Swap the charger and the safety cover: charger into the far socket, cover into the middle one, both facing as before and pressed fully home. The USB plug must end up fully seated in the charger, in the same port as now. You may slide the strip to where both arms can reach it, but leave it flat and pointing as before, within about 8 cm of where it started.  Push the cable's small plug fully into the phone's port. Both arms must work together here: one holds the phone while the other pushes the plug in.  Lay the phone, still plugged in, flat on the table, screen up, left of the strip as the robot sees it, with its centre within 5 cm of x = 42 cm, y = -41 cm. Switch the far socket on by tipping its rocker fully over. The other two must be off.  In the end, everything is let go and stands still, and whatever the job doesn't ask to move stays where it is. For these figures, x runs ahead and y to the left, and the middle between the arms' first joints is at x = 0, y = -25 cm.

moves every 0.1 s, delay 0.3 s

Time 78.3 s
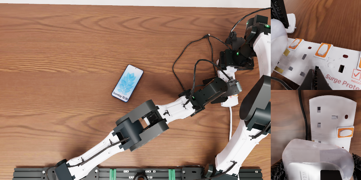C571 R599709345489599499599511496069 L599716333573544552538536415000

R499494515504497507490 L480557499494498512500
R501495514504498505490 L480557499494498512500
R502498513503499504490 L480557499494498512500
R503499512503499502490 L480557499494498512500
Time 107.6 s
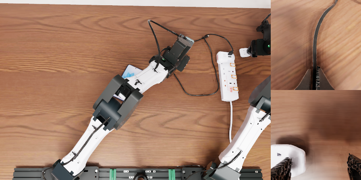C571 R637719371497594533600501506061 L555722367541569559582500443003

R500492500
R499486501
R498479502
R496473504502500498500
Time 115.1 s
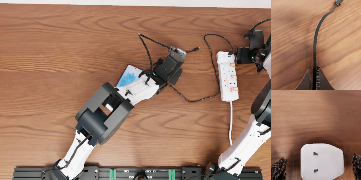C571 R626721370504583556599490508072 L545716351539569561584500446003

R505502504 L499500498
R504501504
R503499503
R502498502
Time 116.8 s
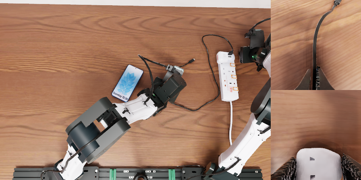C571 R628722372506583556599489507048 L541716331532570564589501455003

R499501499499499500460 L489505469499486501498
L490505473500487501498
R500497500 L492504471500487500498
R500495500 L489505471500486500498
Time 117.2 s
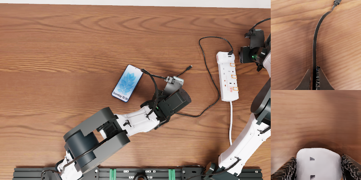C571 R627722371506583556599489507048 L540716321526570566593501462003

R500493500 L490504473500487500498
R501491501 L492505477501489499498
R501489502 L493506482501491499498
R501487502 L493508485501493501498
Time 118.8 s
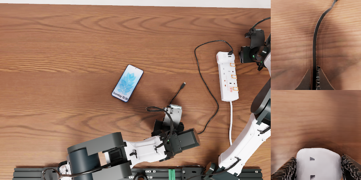C571 R627720371505584554599490507048 L538719297515570570598498480003

R500502499 L495509501501499504498
R500503499 L495509500500499504498
R500502499 L495509500500500504498
R499502499 L497508500500500503498
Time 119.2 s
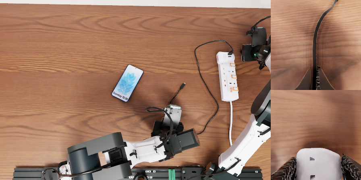C571 R627718372506583556599489507048 L538719297515570570598498481003

R499502499 L498506499
R500502499 L499504500
R500502499
R500502499
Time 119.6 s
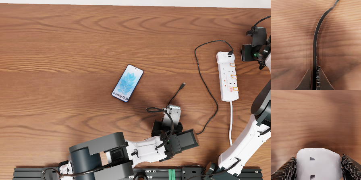C571 R627718372506583556599489507048 L537721297513570570598501481003

R499502499
R499502499
R500502499
R500502499
R500502499
R499502499
R499502499
R500502499
R500502499
R500502499
R499502499
R499502499
R500502499
R499498487 L500500500500500501538
R499494475 L500500500500500500538
R497488467 L500500500500500500522
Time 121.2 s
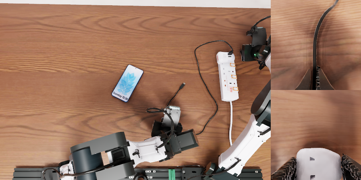C571 R627718372505583556599489507048 L537721297512570570598501481003

R503479467
R505477467503500498490 L500484500
R503480467 L500469500
R502488477 L504467501
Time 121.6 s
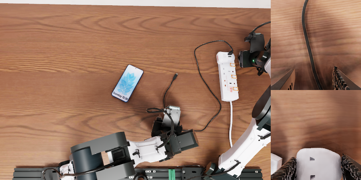C571 R625718363504584554599491507048 L536722297512570570598502481040

R497491481500500503490 L510452507501501493540
R491493481498501506490 L508445512501501492540
R492494484498501506490 L509453510501501493529
R491494490498502508490 L502463521498503492511
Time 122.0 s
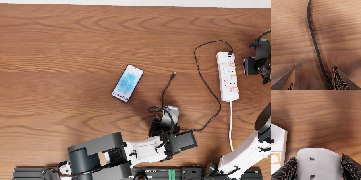C571 R625713354504583555599490507048 L533720296507572569598508481050

R489496491497504511490 L492476528494506494505
R486496492497505513490 L482480535491508495500
R492492499500505509490 L487485521492508497500
R491489501500505509490 L489490517492510498500
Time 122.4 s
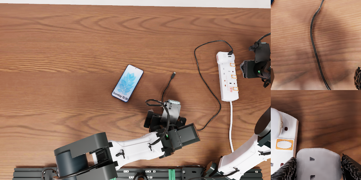C571 R621712349498586551600498508048 L533710301510572568598505480089

R488489501499505511490 L488493519491511497500
R486487502499505513490 L481492528490511497500
R492485507501504509490 L488490520493509496500
R491486508502504508490 L491489519493511495500
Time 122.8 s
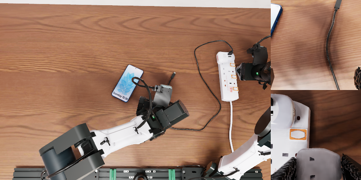C571 R616714345488589545599512503048 L525709311513579560597502476089

R488489507501504508490 L491487522493512495500
R484490506499504509490 L485486530492512494500
R487490507500503507490 L494483524495510494500
R487490510502502504490 L498483525495511494500
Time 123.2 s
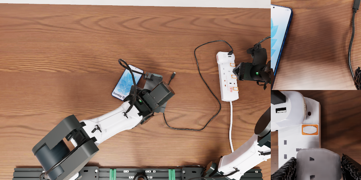C571 R613713344482588544598520499048 L518711318515584553596501472089

R487490510503502502490 L495486527493512495500
R484491510 L488489534492511495500
R487492506 L493491526495509495500
R487497503 L496492525495511494500
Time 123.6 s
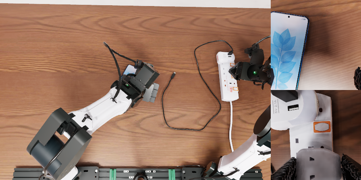C571 R608713345477588542596527496048 L510709328519588543594497466089

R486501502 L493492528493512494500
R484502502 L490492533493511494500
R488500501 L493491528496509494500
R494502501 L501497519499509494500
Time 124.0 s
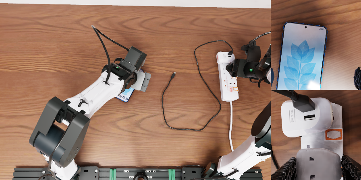C571 R604712347477587544596527497048 L503710336521592533592493462089

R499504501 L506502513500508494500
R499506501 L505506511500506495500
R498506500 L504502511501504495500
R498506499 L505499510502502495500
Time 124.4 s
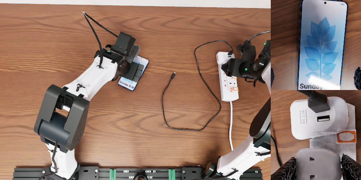C571 R601712348476586545596528497048 L499712342523593528590490458089

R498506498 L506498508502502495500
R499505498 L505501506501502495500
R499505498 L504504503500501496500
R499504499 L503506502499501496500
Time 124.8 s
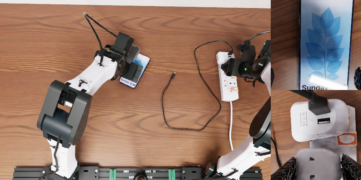C571 R601713348477586545596528497048 L499716344524593527589490456089

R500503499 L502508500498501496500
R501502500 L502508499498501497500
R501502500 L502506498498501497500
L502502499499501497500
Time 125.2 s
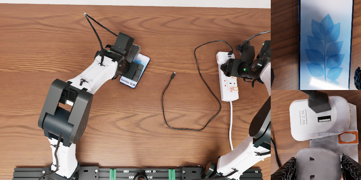C571 R601713348477587545596527496048 L500717345525592528589490455089

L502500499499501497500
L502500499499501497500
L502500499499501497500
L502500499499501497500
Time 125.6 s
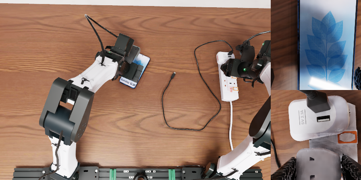C571 R601713348478587545596527496048 L500718345525593528589489455089

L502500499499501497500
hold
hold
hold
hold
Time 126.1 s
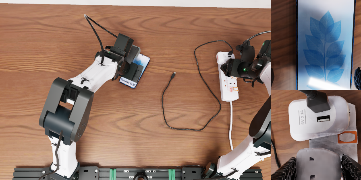C571 R601713348478587545596527496048 L500719345527592527588487455089

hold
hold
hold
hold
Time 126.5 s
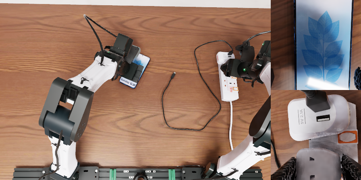C571 R601714348478587544596527496048 L501719345528592526588486454089

R500502500 L505495510
R499505501 L511490520
R499507501 L516487531
R498509499 L520484536503499499500
R498508498 L515486527503499499500
R499506497499501500490 L514492522503499499500
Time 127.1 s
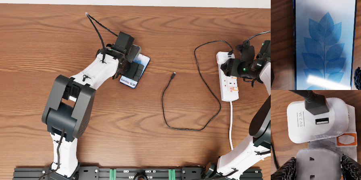C571 R601714348478586545596527496048 L501719347527593524588486455089

R500506497499502499490 L513495519
R501507497499503499490 L514496520
R501507496498503499490 L511495515
R503507495498505498490 L508492511
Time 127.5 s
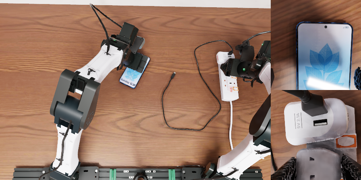C571 R601715349478586546596526496048 L505718356528593526588486454089

R505507494499506497490 L506490507
R503508493501505493490 L506490506
R501504493502502490490 L506491505
R500504491502500487490 L506491505
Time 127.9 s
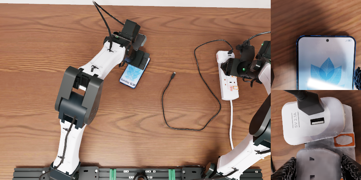C571 R602716349481586548596526493048 L507719358528593525588486454089

R499505490502499486490 L505493504
R499505489503499485490 L504496502
R499506489502498484490 L502499500
R497504489500499488490
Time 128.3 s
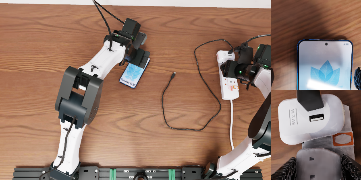C571 R602717350488584553598518494048 L507718360528592527588486455089

R494504490498499493490
R495503490497500496490
R495503490497500498490
R496503490497500498490
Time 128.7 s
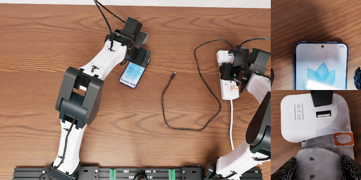C571 R602718350498582557600506496048 L508717360529592527588486455089

R496503490
R496503490
R495503490
R496503492
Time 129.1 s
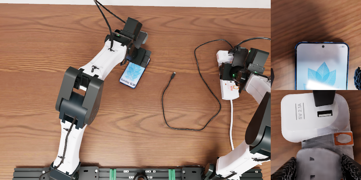C571 R602718349500582557600503495048 L508717360528592527588486455089

R497503494
R499503496
R499502498
R499502498
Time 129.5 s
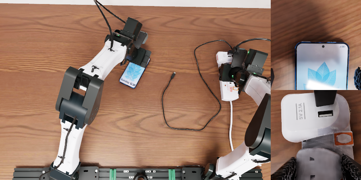C571 R601718348501583556600502495048 L508717360528592527588486455089

R499502498
R499502498
R500502499
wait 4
R500500501
R500499503
R500499503499500500525
R500498504500500500525
R500498505501500500521
R505498506
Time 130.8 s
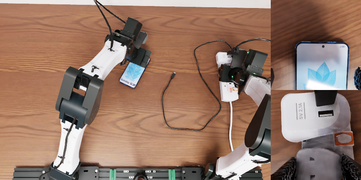C571 R601718347500583555600502496050 L508717360528592527588486455089

R506498506
R506498505
R505492506503501499500
R505486507504501499500
R505481509504501499500
R506476512504501498500
R507476514505501498500
R507476517507501498500
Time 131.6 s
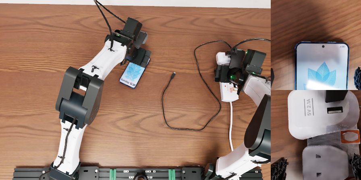C571 R599718346499584554600503497072 L508717360528592527588486455089

R507477518508501498500
R507477518508501498500
R507477514508501498500
R506477511508501498500
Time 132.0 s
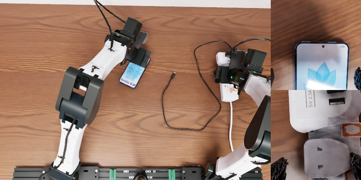C571 R599718345498586551600503497072 L508717360528592527588486455089

R506478508508501498500
R506479505507501498500
R505483501506501498500
R504486499506501498500
R504487500505501498500
R505486504506501498500
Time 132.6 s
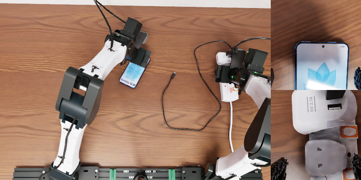C571 R599716345499585552600503497072 L508717360528592527588486455089

R506485507506501498500
R506486507506501498500
R506486508506501498500
R506486508506501498500
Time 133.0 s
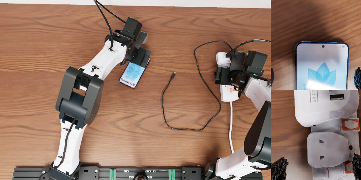C571 R598716343499585552600503497072 L508717360528592527588486455089

R506488506505501498500
R505493503503501499500
R504497501
R502499501
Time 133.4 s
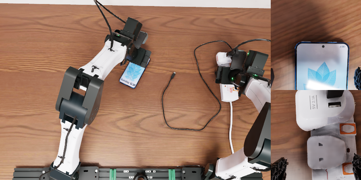C571 R598714344500584555600502497072 L508717360528592527588486455089

hold
hold
hold
R502501500495500500460 L501501500
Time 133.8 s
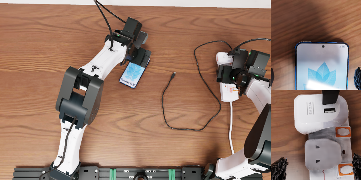C571 R599712344501583556600501497072 L508717360528592527588486455089

R505502500490500500460 L502502501
R505499505493500499465 L502507501
R506498511498500498482 L502512501
R504504506498500499492 L502514501
R502506504 L501517498
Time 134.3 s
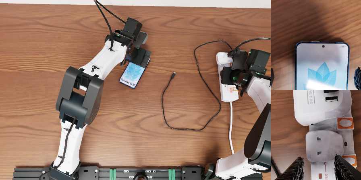C571 R599712343500586551600502496023 L508718360528592526588486455089

R502510504 L500515496
R502515505 L499511495
R501518503 L500506496
R500519502 L500505497
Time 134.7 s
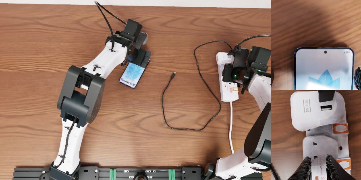C571 R600712344501586550600501496016 L509721361529592528588486455089

R498524495496499501500 L504504495
R495530487492499502500 L508504493
R493535481490499503500 L511504491
R492539477488499503500 L512504490
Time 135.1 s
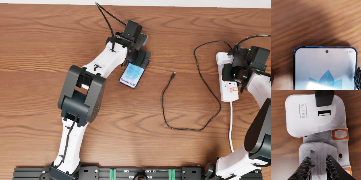C571 R601714346502585552600501496016 L509722361528592528588486455089

R492539477488499503500 L509503491
R491544474486500504500 L509503490
R490548471485500504500 L510503490
R490551469484500505500 L511503490
